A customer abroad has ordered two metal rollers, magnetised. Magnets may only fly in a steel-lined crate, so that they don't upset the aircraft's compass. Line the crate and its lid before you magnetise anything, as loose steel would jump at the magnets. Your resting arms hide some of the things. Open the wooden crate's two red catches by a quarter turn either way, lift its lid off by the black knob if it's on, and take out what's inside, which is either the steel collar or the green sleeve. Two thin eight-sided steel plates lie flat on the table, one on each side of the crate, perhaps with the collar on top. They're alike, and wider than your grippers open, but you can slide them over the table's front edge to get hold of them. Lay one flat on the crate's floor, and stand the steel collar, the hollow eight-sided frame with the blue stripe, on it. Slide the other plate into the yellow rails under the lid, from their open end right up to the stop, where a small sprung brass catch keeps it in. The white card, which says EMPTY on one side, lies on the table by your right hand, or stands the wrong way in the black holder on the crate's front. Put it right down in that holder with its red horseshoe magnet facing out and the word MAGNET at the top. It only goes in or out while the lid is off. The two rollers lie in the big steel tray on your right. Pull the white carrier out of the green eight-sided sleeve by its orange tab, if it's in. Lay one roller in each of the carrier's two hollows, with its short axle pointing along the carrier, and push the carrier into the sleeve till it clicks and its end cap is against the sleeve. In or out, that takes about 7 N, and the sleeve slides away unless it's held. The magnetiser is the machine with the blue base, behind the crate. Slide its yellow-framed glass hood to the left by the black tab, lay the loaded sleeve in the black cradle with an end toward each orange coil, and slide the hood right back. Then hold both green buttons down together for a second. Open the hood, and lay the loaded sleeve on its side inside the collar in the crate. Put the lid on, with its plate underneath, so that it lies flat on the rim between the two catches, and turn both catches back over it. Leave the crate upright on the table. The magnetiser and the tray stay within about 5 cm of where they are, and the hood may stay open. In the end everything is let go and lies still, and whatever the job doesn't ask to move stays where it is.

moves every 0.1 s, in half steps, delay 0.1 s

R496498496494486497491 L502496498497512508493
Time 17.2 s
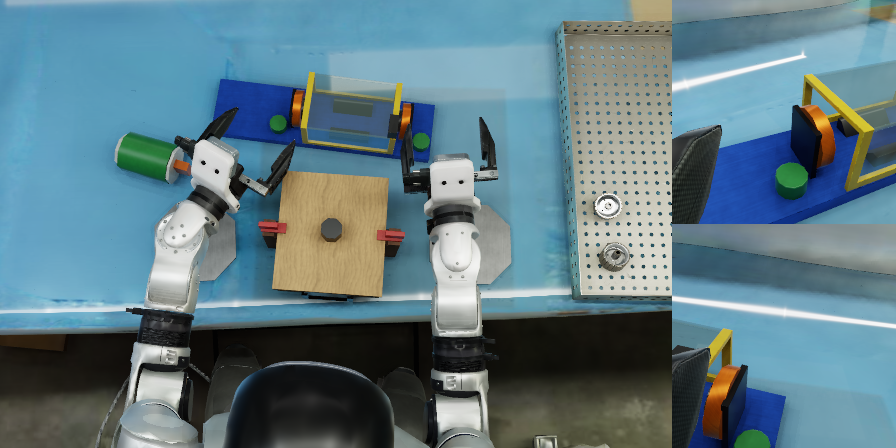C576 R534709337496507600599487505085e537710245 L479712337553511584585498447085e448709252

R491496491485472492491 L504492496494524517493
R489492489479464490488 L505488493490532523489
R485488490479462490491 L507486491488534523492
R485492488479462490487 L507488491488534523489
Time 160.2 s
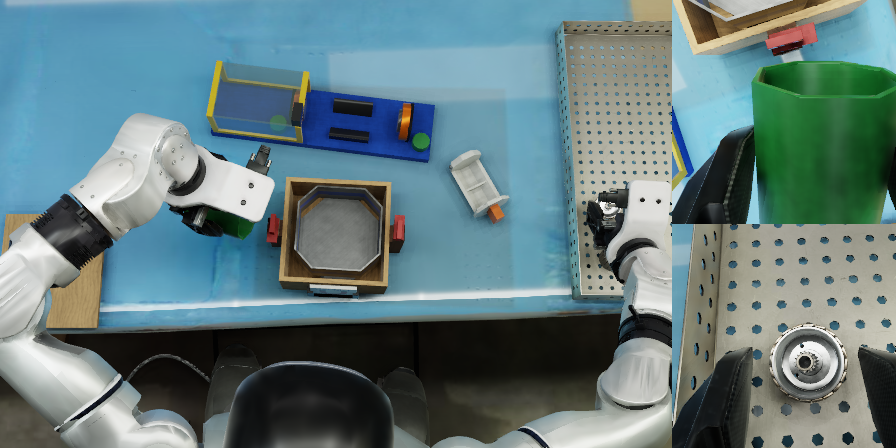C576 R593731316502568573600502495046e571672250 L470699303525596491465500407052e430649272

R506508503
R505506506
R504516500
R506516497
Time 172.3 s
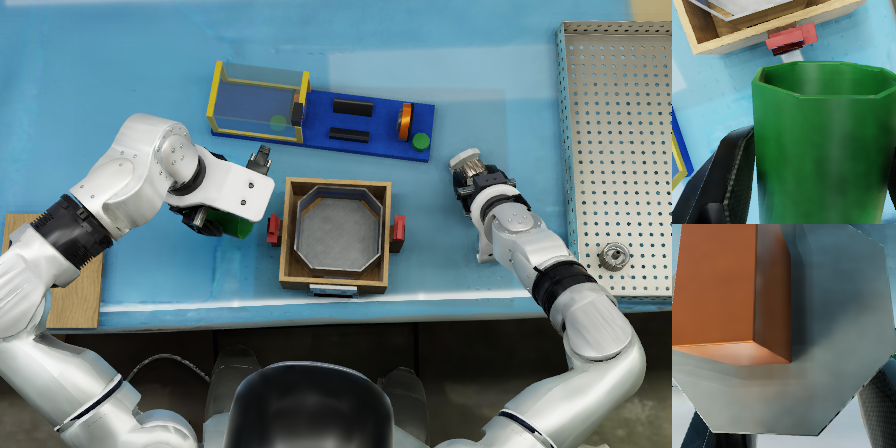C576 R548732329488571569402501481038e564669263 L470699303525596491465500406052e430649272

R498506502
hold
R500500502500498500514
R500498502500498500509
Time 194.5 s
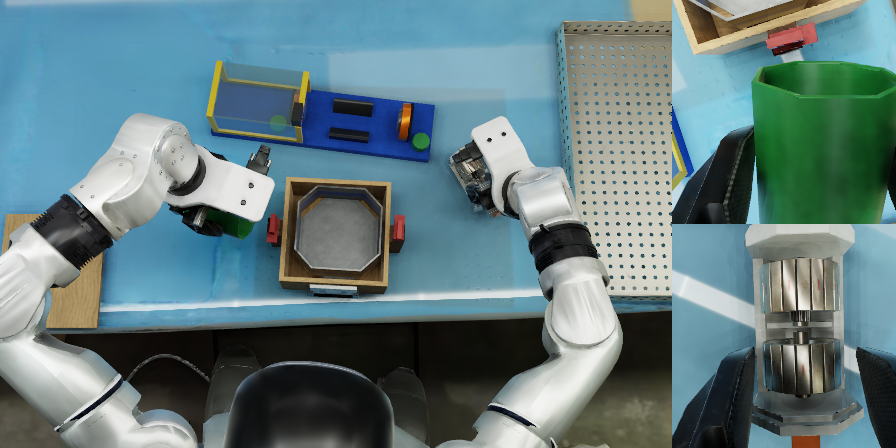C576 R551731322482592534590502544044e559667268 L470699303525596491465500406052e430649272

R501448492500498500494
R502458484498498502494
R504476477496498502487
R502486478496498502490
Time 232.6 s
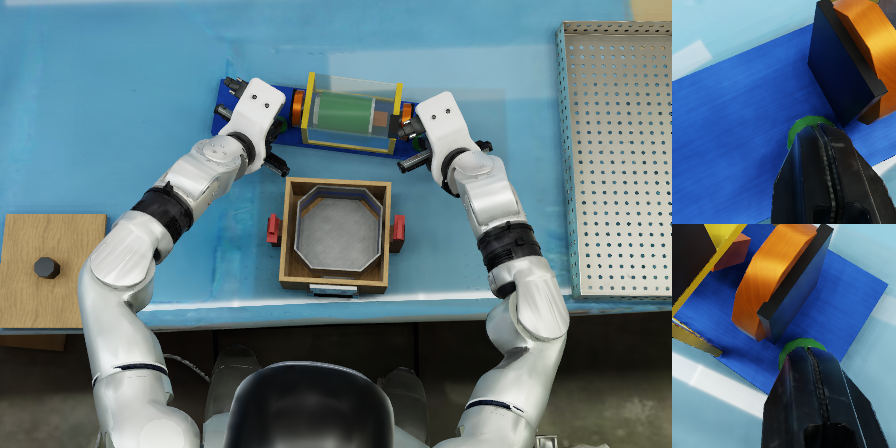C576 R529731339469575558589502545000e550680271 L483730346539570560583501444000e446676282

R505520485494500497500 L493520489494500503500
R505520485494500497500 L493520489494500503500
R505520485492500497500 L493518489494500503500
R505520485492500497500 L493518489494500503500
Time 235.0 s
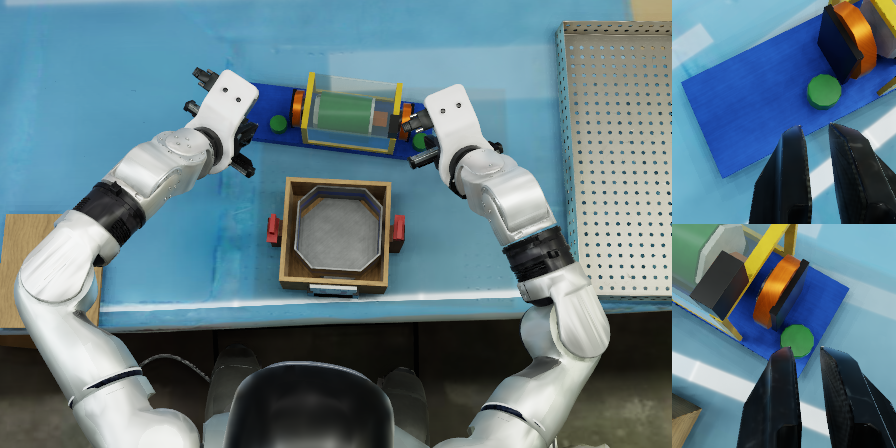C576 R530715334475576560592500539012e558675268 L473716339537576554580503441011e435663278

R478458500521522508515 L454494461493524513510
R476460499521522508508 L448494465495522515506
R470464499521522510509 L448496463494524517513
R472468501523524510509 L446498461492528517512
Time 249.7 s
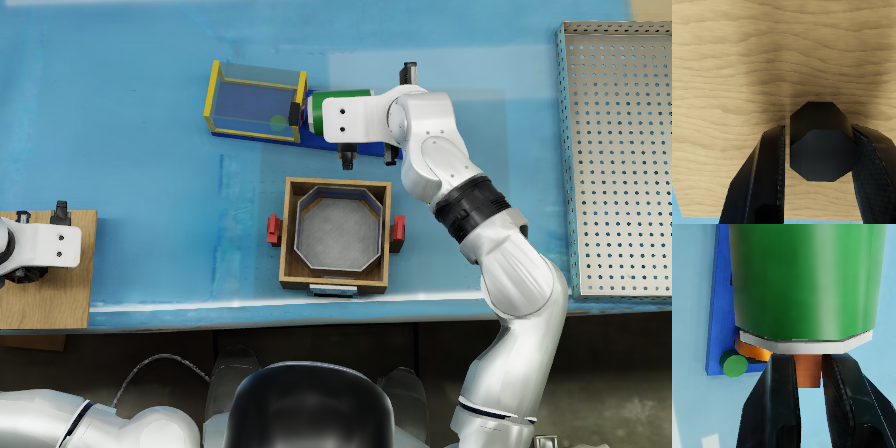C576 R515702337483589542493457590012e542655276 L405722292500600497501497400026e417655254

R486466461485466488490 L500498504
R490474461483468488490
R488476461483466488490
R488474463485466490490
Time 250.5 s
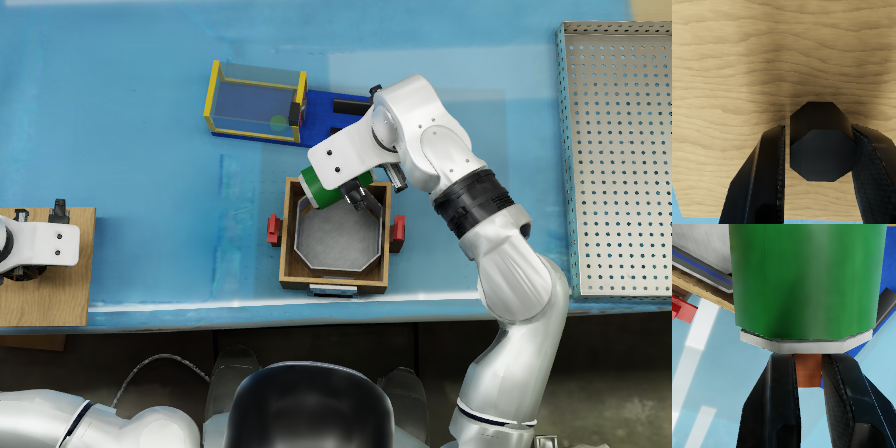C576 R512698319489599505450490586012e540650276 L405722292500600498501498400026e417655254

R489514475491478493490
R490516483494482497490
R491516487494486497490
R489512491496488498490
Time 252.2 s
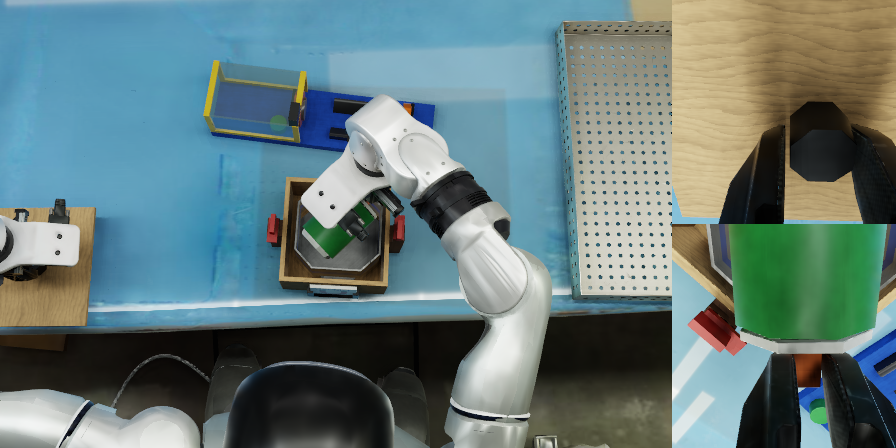C576 R511707311497600492434504575012e537652277 L405722292500600498501498400026e417655254

R494494503
R496496502
hold
hold
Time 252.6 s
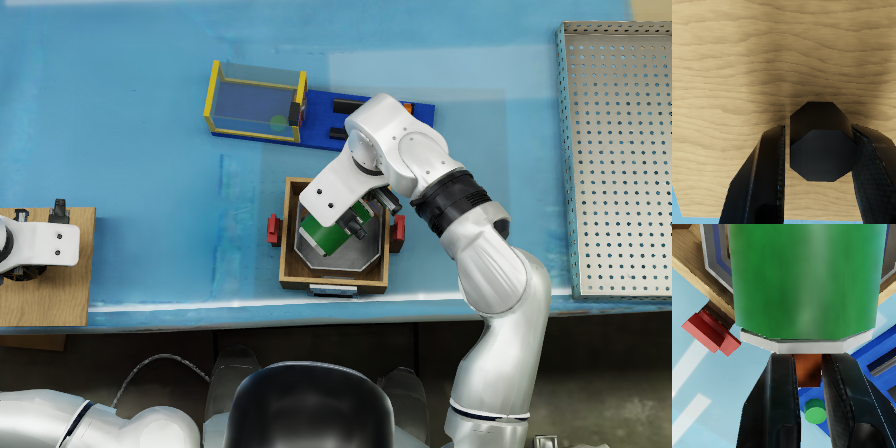C576 R510706312496600493434503575012e537652277 L405722292500600498501498400026e417655254

hold
R500506500502500500490
R498516502
R498524502504500500490
R502528502504500500490
R504536500
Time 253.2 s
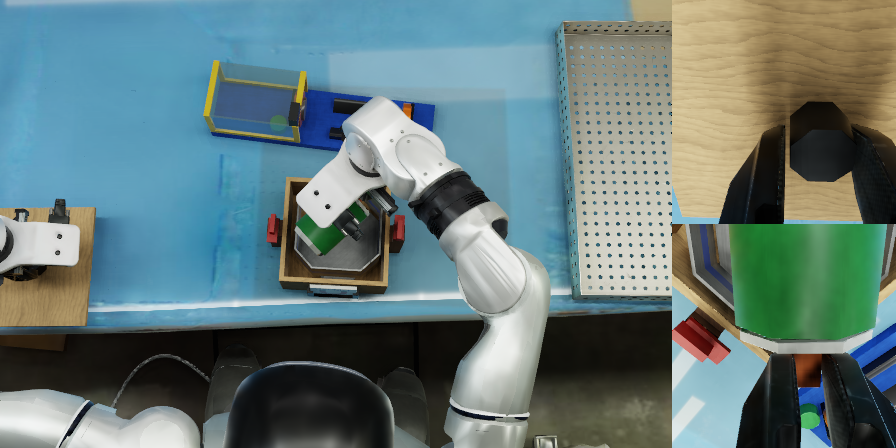C576 R509708312494600495433500575012e537653277 L405722292500600498501498400026e417655254

R506542497
R508544499
R506544499
R506546497
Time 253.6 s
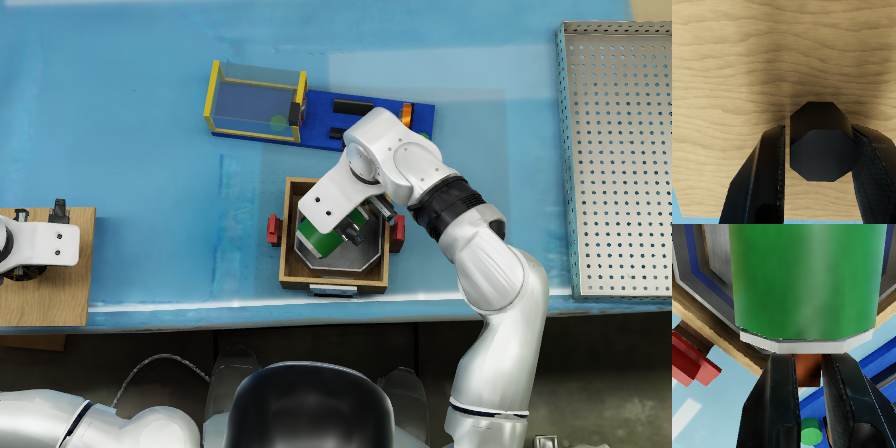C576 R509715312494600495434500575012e537656278 L405722292500600498501498400026e417655254

R506544499
R506530501
R506528501
R506528499
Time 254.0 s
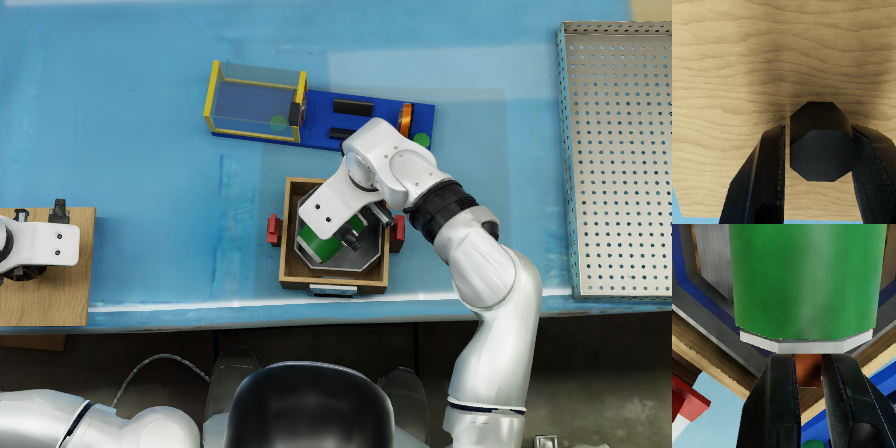C576 R509720312494600495434499575012e537659278 L405722292500600498501498400026e417655254

R506530497
R506520499
R506520499
R506520499
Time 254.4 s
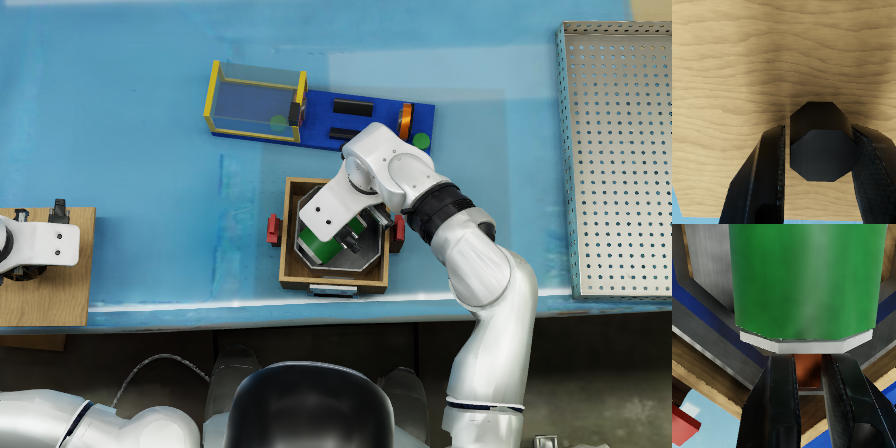C576 R509723312494600496434499575012e536661278 L405722292500600498501498400026e417655254

R506520497
R506520497
R506522497
R506518497
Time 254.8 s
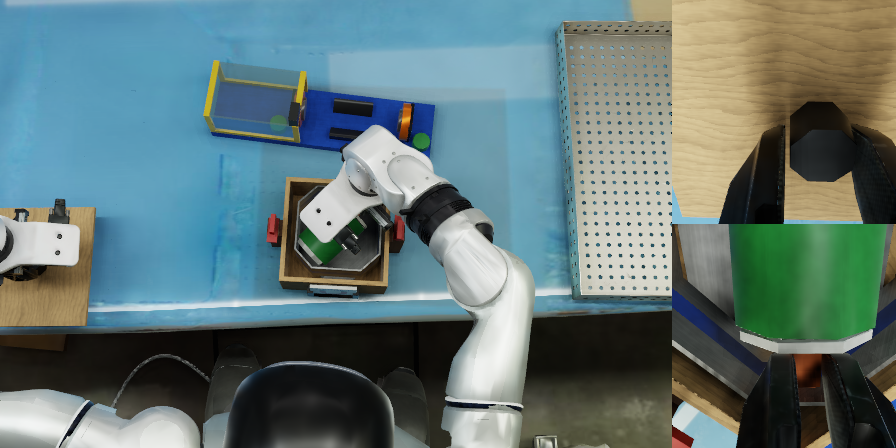C576 R509725312494600496434499575012e536662278 L405722292500600498501498400026e417655254

R506512497
R506508497
R506508497
R506508497
R506508497
R504506498
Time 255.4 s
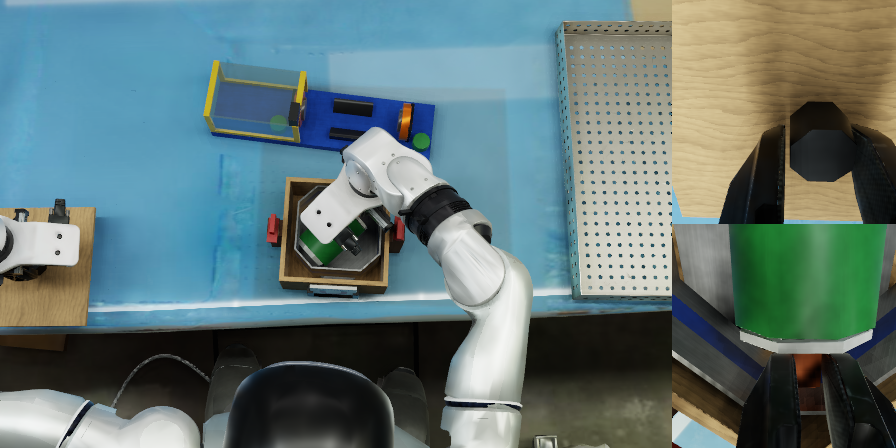C576 R509726312494600496434499575012e536663279 L405722292500600498501498400026e417655254

R504506498
R504504498
R504504498
R504504498
R504504498
R504502498
R502502498
hold
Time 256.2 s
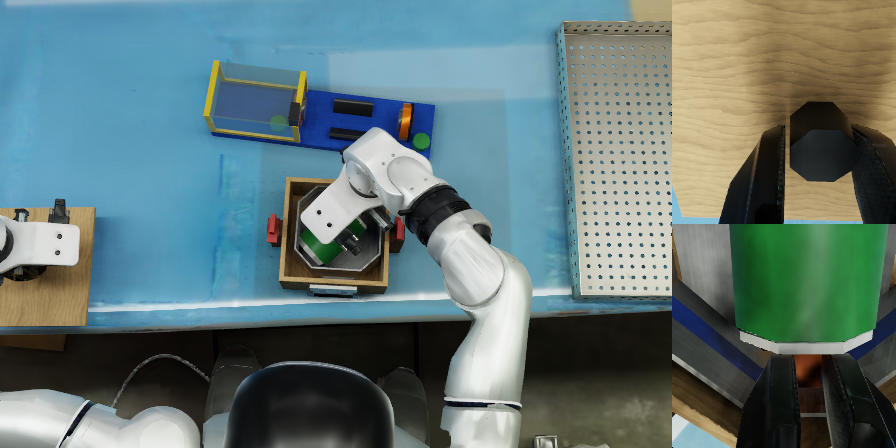C576 R509727313494600496434499575012e536663279 L405722292500600498501498400026e417655254

hold
hold
hold
R498498500500500502514
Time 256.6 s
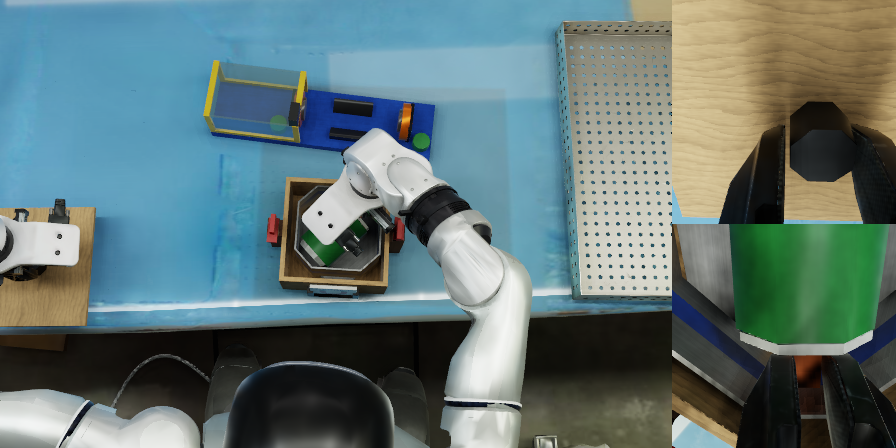C576 R510727312495600495434500575012e536663279 L405722292500600498501498400026e417655254

R498498500500500502510
R496498500500500502506
hold
hold
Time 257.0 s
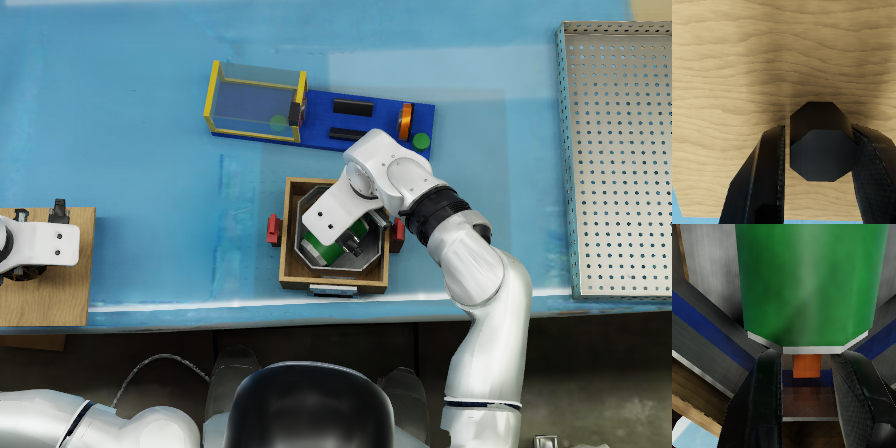C576 R510727312495600495433501575021e536662278 L405722292500600498501498400026e417655254

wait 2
R500496502
R500468502
R500442500
R500424498
R497422494498502502500
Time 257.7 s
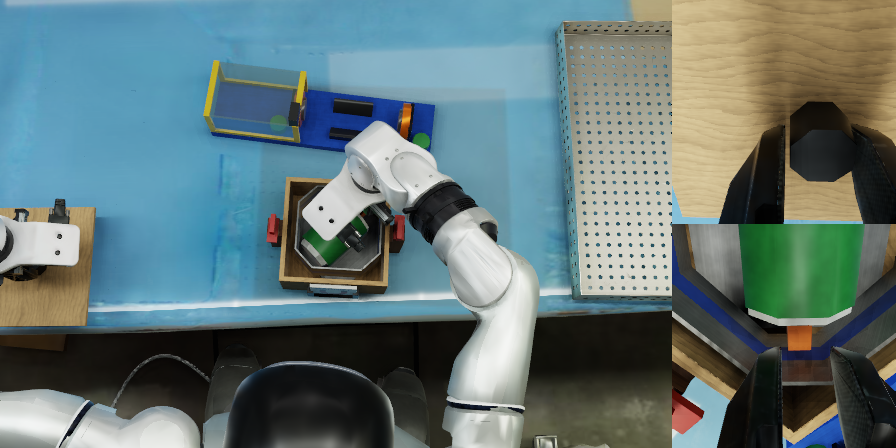C576 R510719313495600496433499575021e538658278 L405722292500600498501498400026e417655254

R507424491497512512500
R515424486496520521500
R522428482493526529500 L518480502500502500490
R518432480491526531500 L539460504500506500490
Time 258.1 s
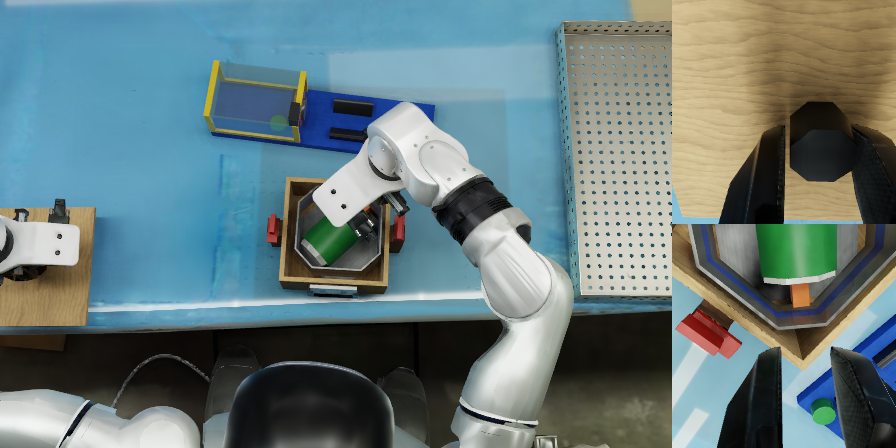C576 R513707312487599497441495581021e543652275 L405721293500600499501499400026e417655254

R520444482491528533500 L555448504500508500490
R518454482493528533500 L559450504498510500490
R518466482493528533506 L561456504496510500490
R518476482493528533506 L563458505498508500490
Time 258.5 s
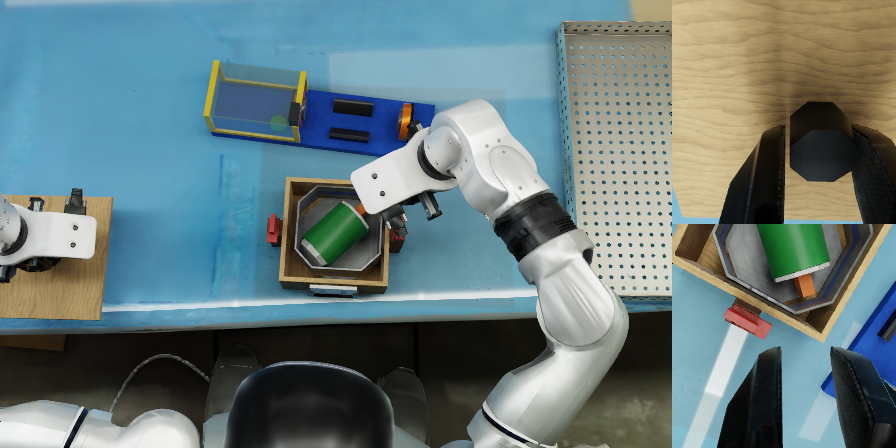C576 R519697309468595497459489591022e554648269 L414712294501600500497500400026e417652251

R518484482493528533507 L569466507498506500490
R518486484493528533505 L571470509
R518486484494528535506 L575480510
R519484486494528535500 L580484512
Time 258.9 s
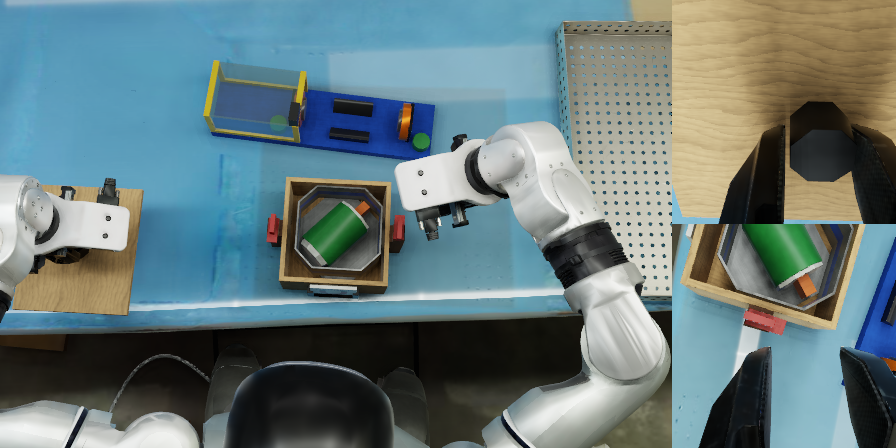C576 R526694306449586503483486598032e563649261 L427706296500600499494499400026e418650252

R521484486496528535506 L582488512
R519482486495528533505 L580486512
R519482486496528535506 L582488512
R519482486496528535500 L580486512
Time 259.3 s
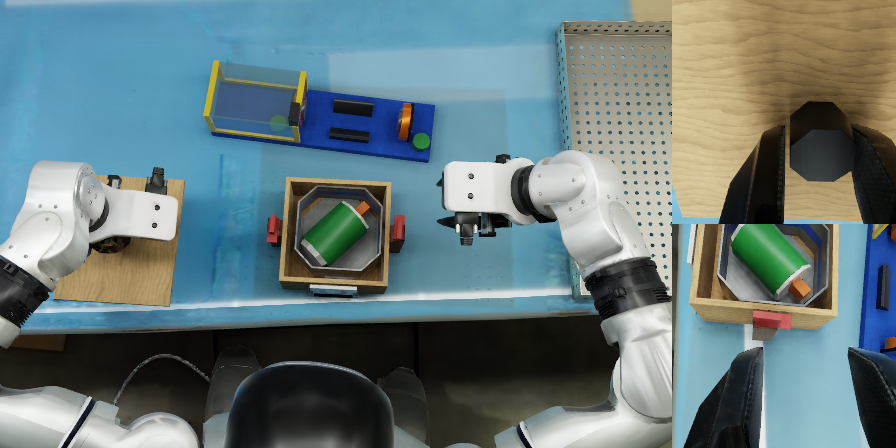C576 R531692304437577511502487599038e568651254 L438705298500600499494499400026e420650258

R521492486496528535505 L580486512
R517496488495526533500 L573486510
R507498493497516524500 L551490507
R509510493496516523500 L526494503
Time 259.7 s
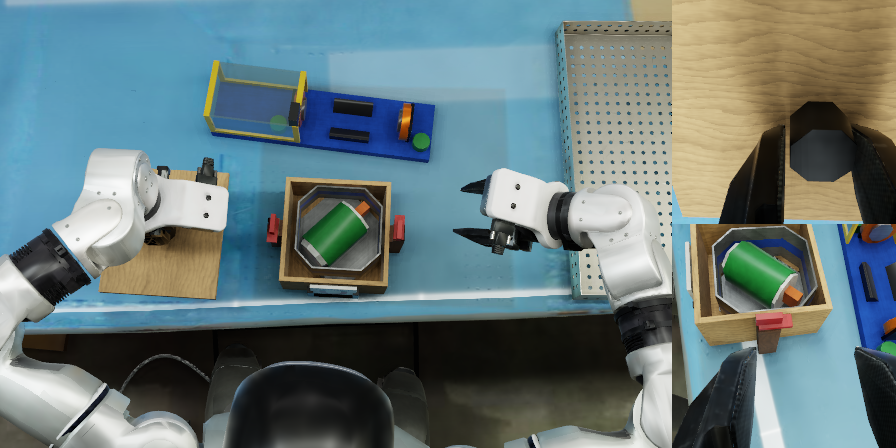C576 R535692302427565522522492597043e572652247 L451703299500600497494497400026e425650265

R515520492496518523500 L510496503
R517522492496518523500 L508496503504506500490
R510516495498514518500 L508494503504506500490
R508514495500512516500 L508494501502506500490
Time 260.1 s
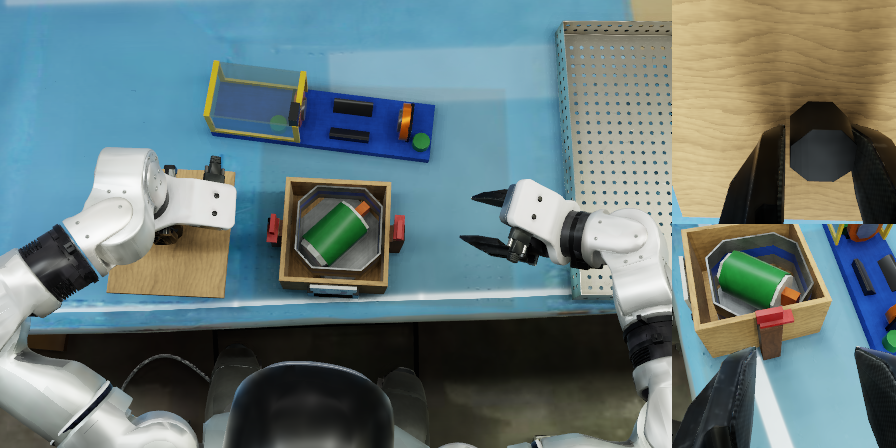C576 R538695301422556528532498595043e573654244 L453703299500600497495497400026e426650267

R510512497499512512500 L506494503
R508512495499510512500 L506496503
R506512495499508512500 L504498502
R506512495497508512500 Le504488500
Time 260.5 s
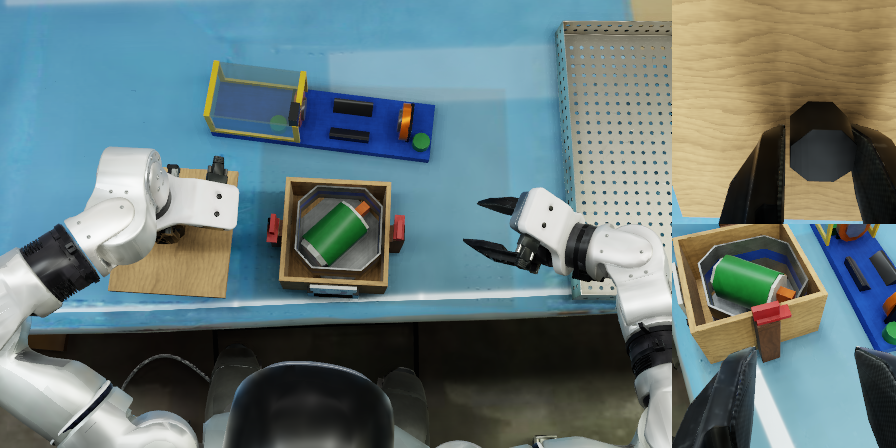C576 R540698300421551533538500592043e574656242 L453702300500600498494498400026e426649267

R508510497499508510500 Le504486498
R506506499499506506500 L500506496
R504504500 L495508494
hold
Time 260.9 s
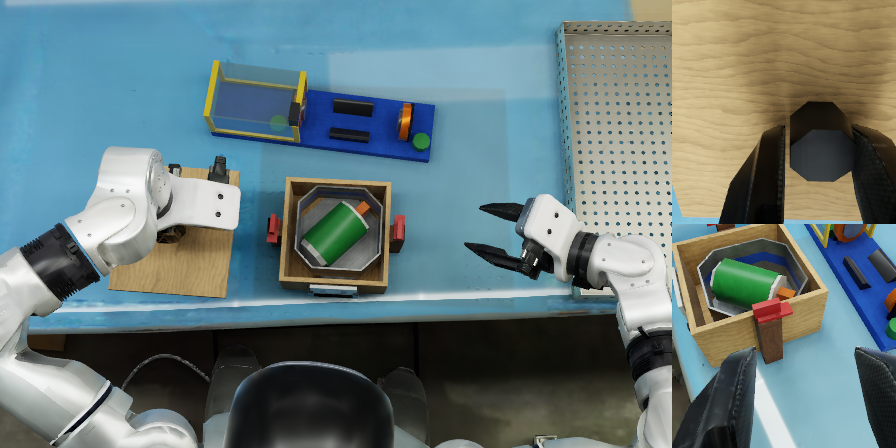C576 R541699300420548535541502591043e574657242 L454702300500600498493498400026e426648267

hold
hold
hold
hold
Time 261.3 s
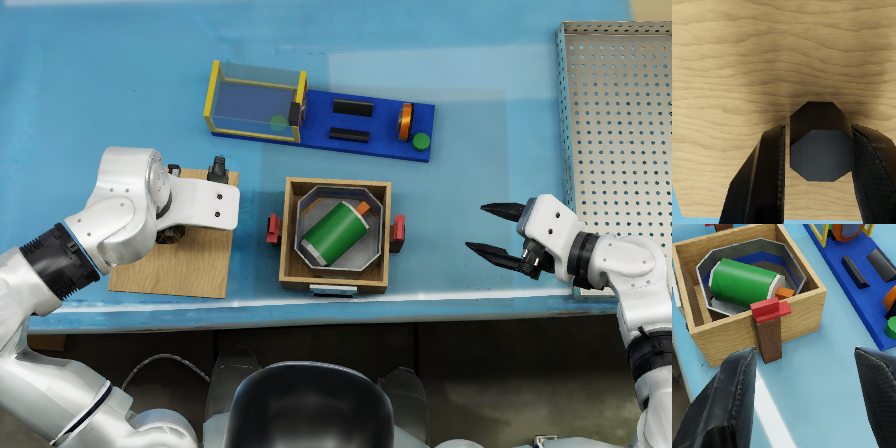C576 R541699300420548535542503591043e574657242 L453702299500600497493497400026e426648267

hold
hold
hold
L530494501
L559488504
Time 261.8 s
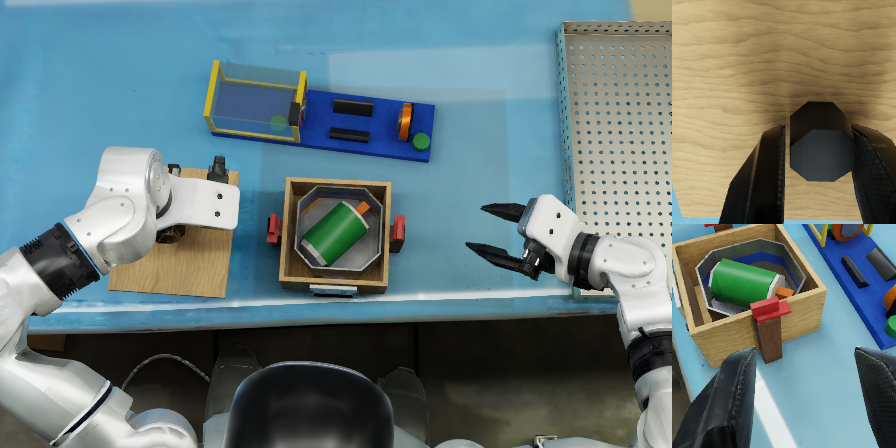C576 R541699300420548536542503591043e574657242 L454702300500600498493498400026e427648268

L557488504
L557486502
L563486505
L557488504
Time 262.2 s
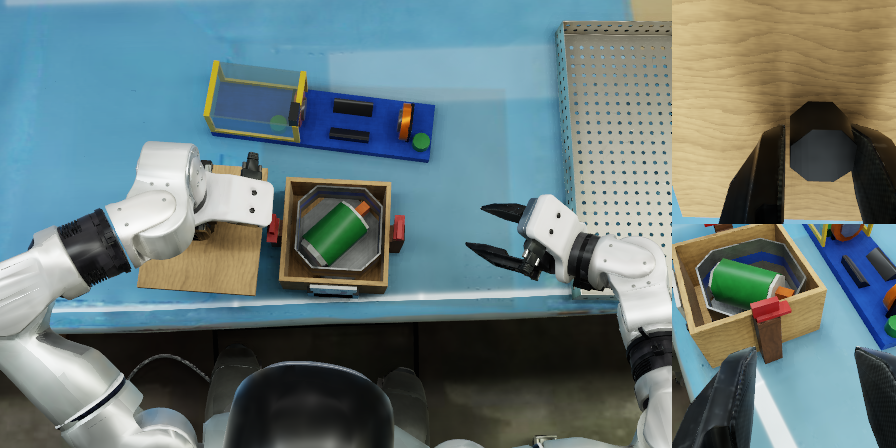C576 R541699300420548536542503591043e574657242 L465700300499600497492497400026e433646273

L555490506
L563492507
L557494504
L553498507504494498490
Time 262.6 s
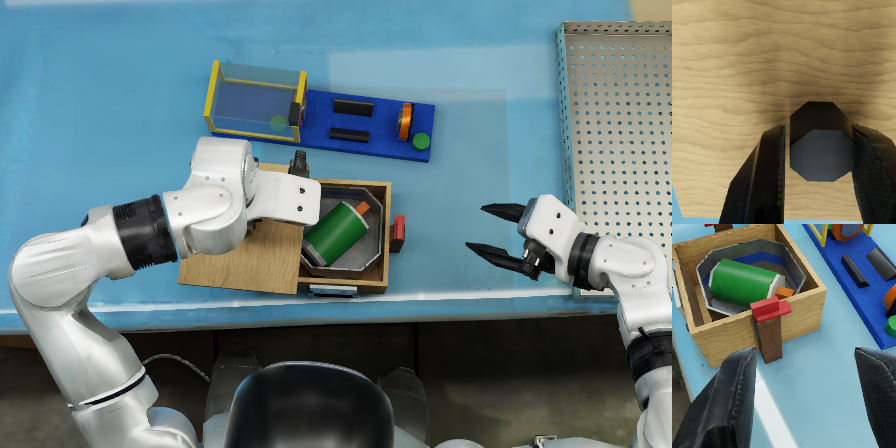C576 R541699300420548536542503591043e574657242 L476700301499600497491497400026e443646279

L561504510504494500490
L555504506
L551508507
L553514508
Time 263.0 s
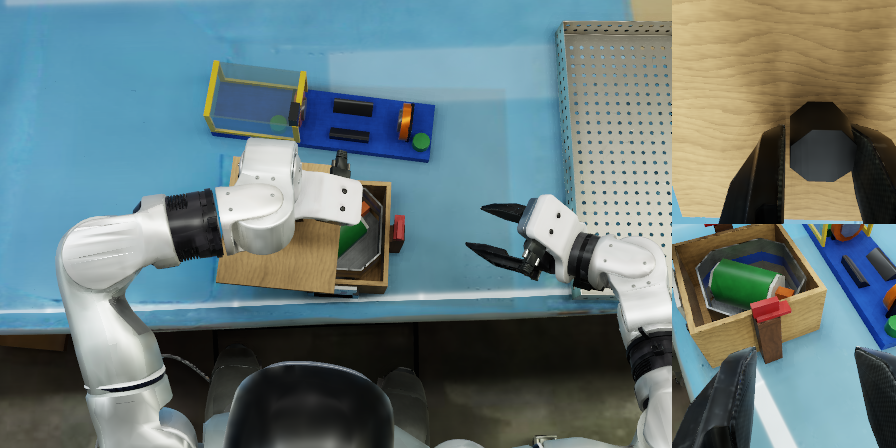C576 R541699300420548536542503591043e574657242 L486700301499600498492498400026e452647282

L555514504
L543512508
L535512510
L535512508
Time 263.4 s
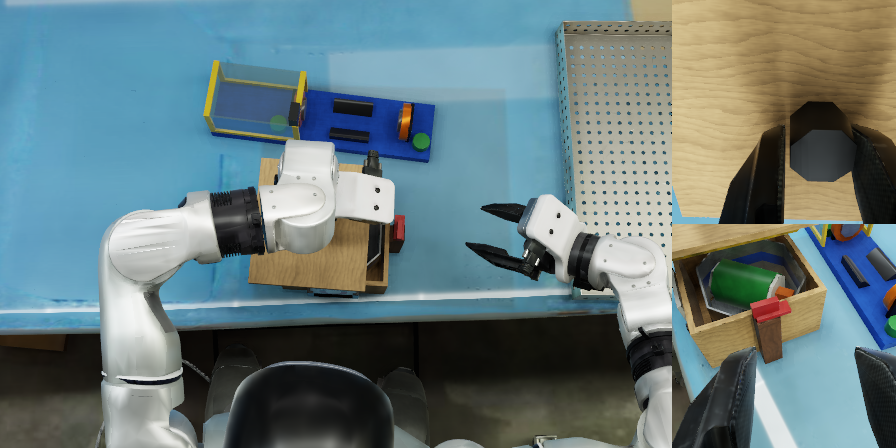C576 R541699300420548536542503591043e574657242 L495703301499600498493498400026e461650284

L527508509
L521506508
L511510507
L505514506
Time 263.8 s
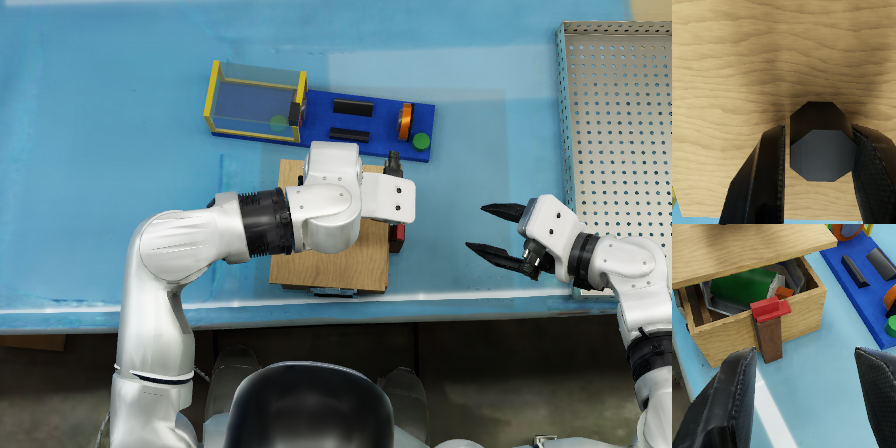C576 R541699300420548536542503591043e574657242 L501705302499600498493498400026e466651284

L501514506e504500500
L502514504e504498500
L502516500
L502512500
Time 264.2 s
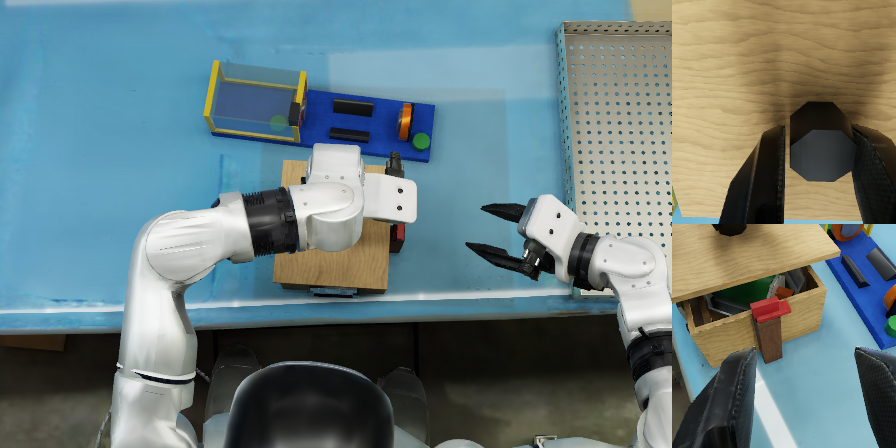C576 R541699300420548536542503591043e574657242 L501708303500600499494499400026e467652284

L498506502
hold
hold
hold
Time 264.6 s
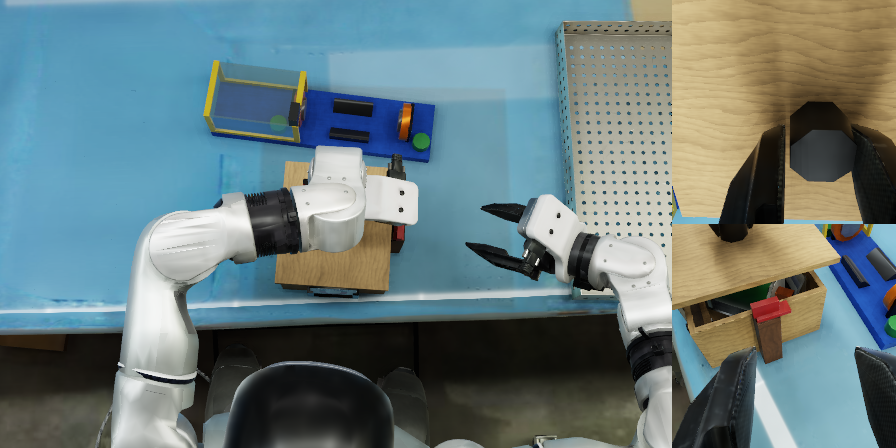C576 R541699300420548536542503591043e574657242 L502709303500600499493499400026e467653284

L498506502
L498510502
L498512502500498500490
L500512502
L500514502500498500490
L502516502
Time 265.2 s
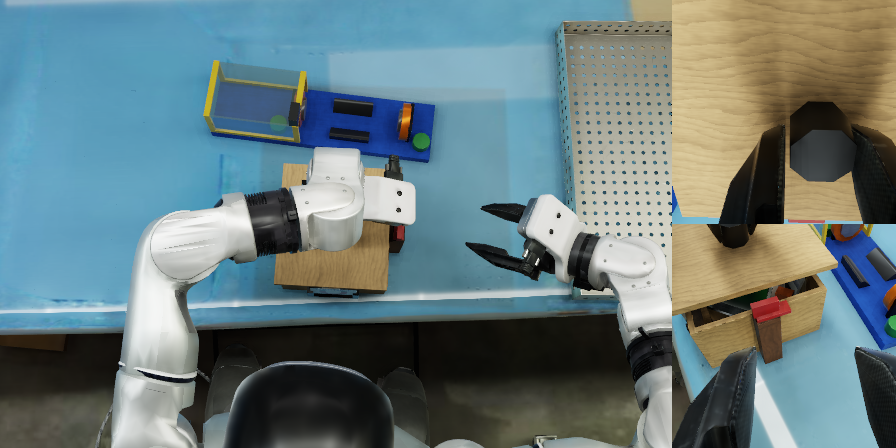C576 R541699300420548536542503591043e574657242 L501711303499600498495498400026e467654285

L502516502
L502516502
L502514504
L502514502
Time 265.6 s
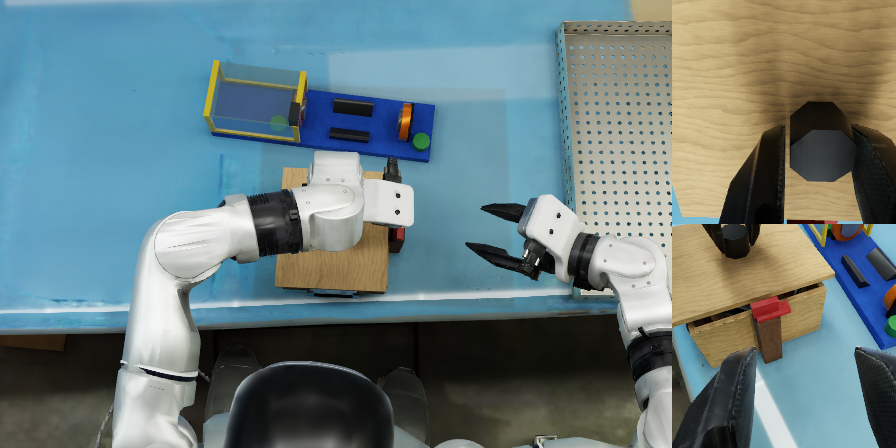C576 R541699300420548536542503591043e574657242 L501715303499600498495498400026e467657285

L502510502
L502512502
L500518500
L500516500
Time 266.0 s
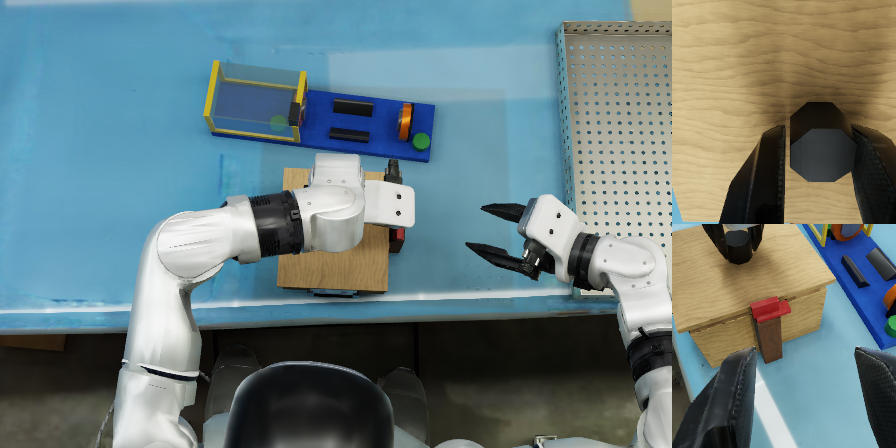C576 R541699300420548536542503591043e574657242 L502716303500600498495498400026e467658285

L498512500
L498512498
L498508498
L498508498
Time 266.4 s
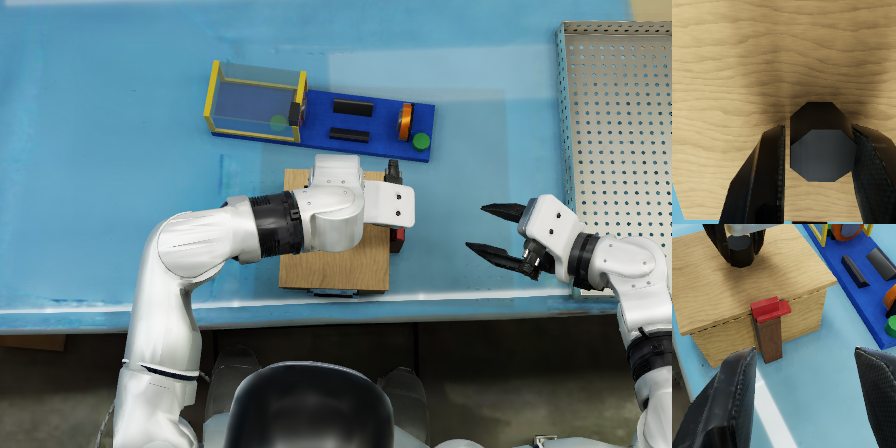C576 R541699300420548536542503591043e574657242 L502716303500600499495499400026e467658285

L498508498
L498506498
L498506498
L498506498
L498506498500500502520
L498506498500500502520
L498506498500500502516
L498504498
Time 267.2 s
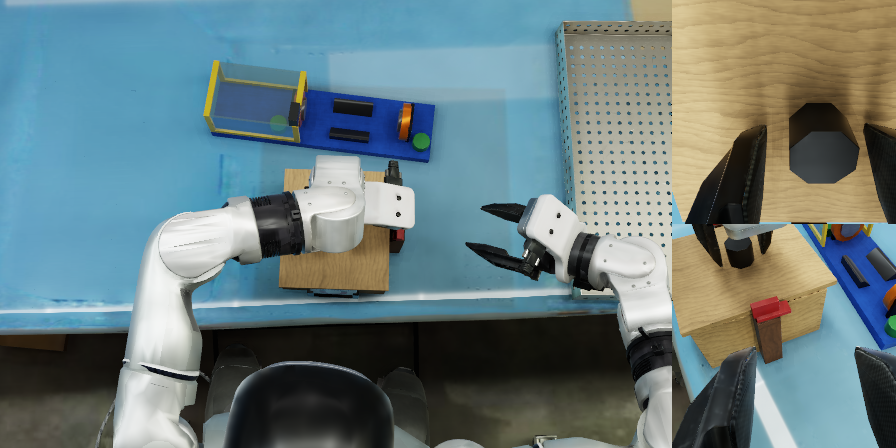C576 R541699300420548536542503591043e574657242 L502717303500600499495499400043e468659285

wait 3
L500502500
L500500500
L498470500
L496440498500502500500
L496436496
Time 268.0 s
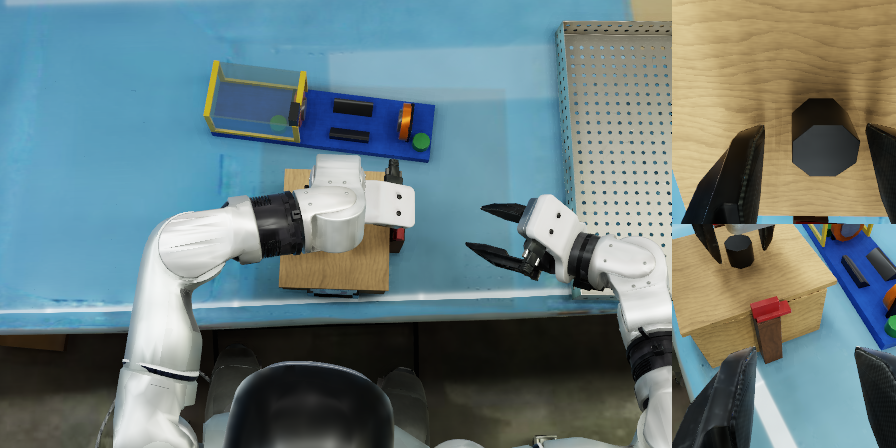C576 R541699300420548536542503591043e574657242 L501712304500600501495501400045e466656285

L477458492496516498496
L459476494496530498500
L453484495496542498493
L459488492498550500495
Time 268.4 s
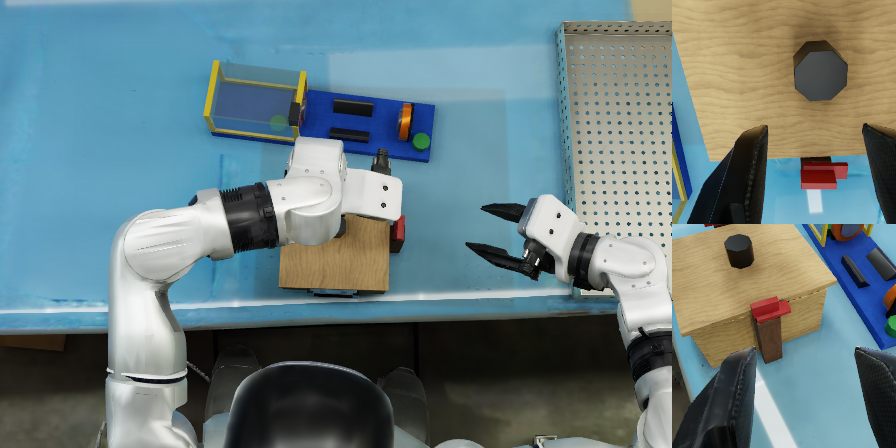C576 R541699300420548536542503591043e574657242 L496707304501600499486499401041e461651284

L469492493498550500500
L475494495500550500500
R490502501498516498500 L483496494500550500500
R478506500496530498500 L485496495500550500500
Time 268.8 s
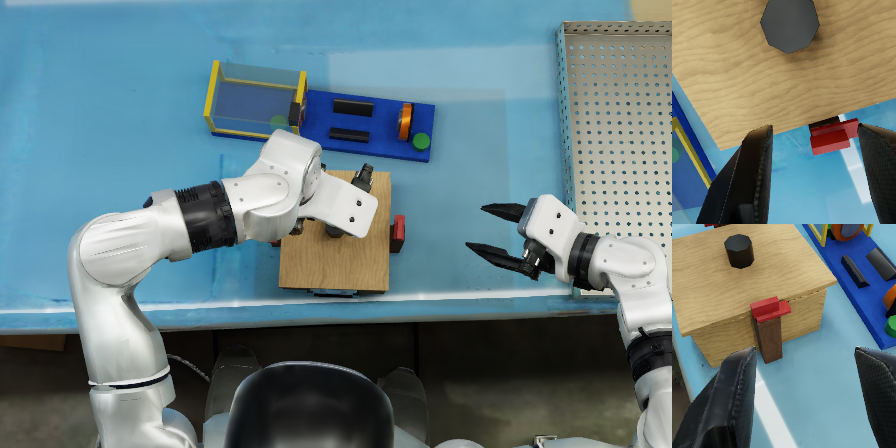C576 R541699300421548539546502589043e574656240 L489705304501600498455498410037e452649283

R467510495494536497500 L487496495498550500500
R463514494494536497500 L487496495498548498500
R465514494494536497494 L485496495498546498500
R463512494492536497494 L486496497498546498500
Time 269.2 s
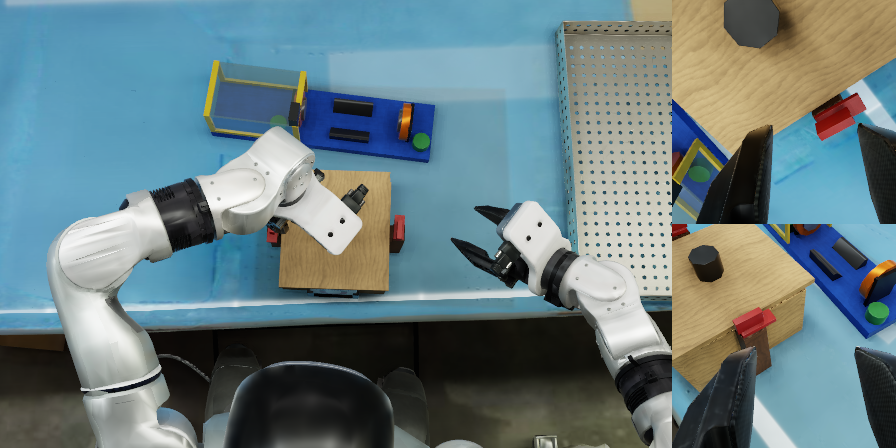C576 R537700300432550554563503577042e574654236 L487705304501600497434498425037e448648282

R465512494492538497495 L486496497498548500500
R465512494492538497500 L486496497500548500500
R465510494494538497500 L486496497500546500500
R465508494496536496500 L486496497498546498500e496492496
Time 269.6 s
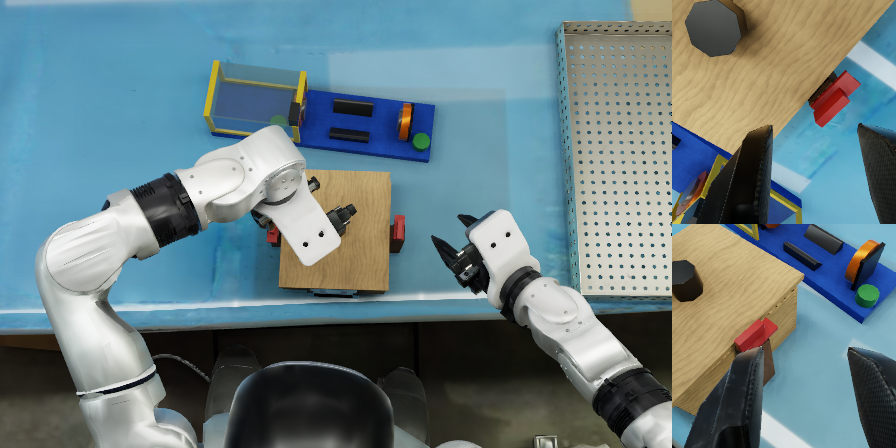C576 R532702300449554567581504559037e574653235 L484705304500600497416498446037e446649281

R461510492494536499500 L488494499498546498500e498492496
R465508494494536497500 L486496497498546498500
R467506495496534498500 L488496497498542496500
R473504495498530498500 L488496499500536498500
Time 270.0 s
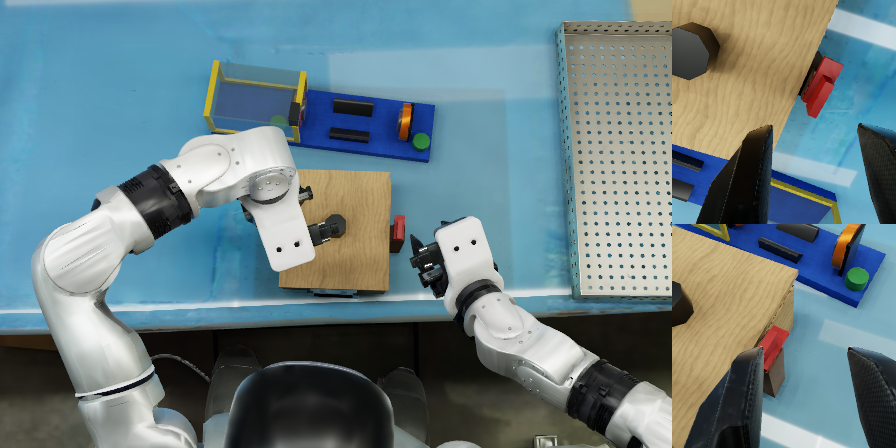C576 R526704300467557575592503539037e574655240 L482704304499600496404498472037e445649281

R479502494498526498500 L492494499500530498500
R487500495500514498500 L496494498500518498500
R487500495500512500500 L498496498498508498500
R485500495500514500500 L500496500e506484497
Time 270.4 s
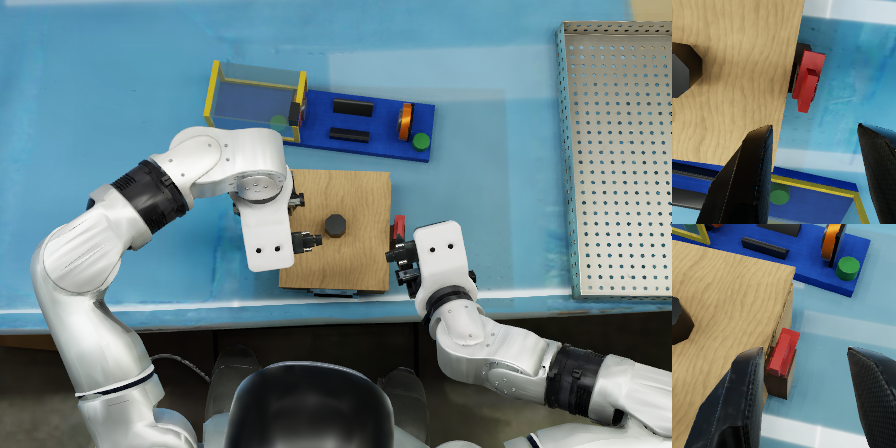C576 R524705300480559578597501524037e572658248 L480704304498600497401498488037e445649281

R477502494498516500500 L502496500e508482497
R481500496498518498500 L504498496
R488498497500512500500 L505500493
R494496497e499514506 L504498498
